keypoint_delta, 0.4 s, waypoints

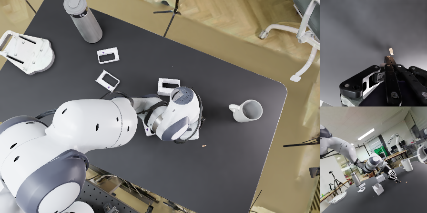R 154 944 71, 25 93 -27, 73 0 69, 4. Camera 964, 0 98 20, 100 0 0

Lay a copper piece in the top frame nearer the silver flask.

R499431489499507524481509526
